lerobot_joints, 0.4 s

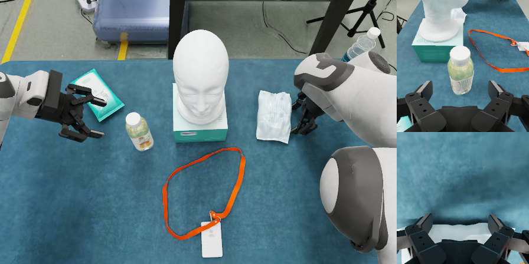R joints 0 41 -11 -103 37 135 13, 628 -311 15, 1 32 -95, -100 9 2, 83. L joints 21 14 -3 -124 -51 113 90, 526 257 186, 7 -74 -67, -100 -9 0, 83. Camera 198 -9 861, 40 1 -91, 3 -100 0
{"right_j1.pos": 0.2, "right_j2.pos": 41.1, "right_j3.pos": -10.8, "right_j4.pos": -103.0, "right_j5.pos": 37.5, "right_j6.pos": 134.8, "right_j7.pos": 13.4, "right_grip.pos": 97, "left_j1.pos": 21.3, "left_j2.pos": 13.9, "left_j3.pos": -3.3, "left_j4.pos": -124.3, "left_j5.pos": -51.3, "left_j6.pos": 113.4, "left_j7.pos": 89.8, "left_grip.pos": 97}

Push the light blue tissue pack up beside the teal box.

{"right_j1.pos": 4.5, "right_j2.pos": 40.0, "right_j3.pos": -9.4, "right_j4.pos": -104.5, "right_j5.pos": 38.0, "right_j6.pos": 138.4, "right_j7.pos": 17.7, "right_grip.pos": 97, "left_j1.pos": 21.3, "left_j2.pos": 13.9, "left_j3.pos": -3.3, "left_j4.pos": -124.3, "left_j5.pos": -51.3, "left_j6.pos": 113.4, "left_j7.pos": 89.8, "left_grip.pos": 98}
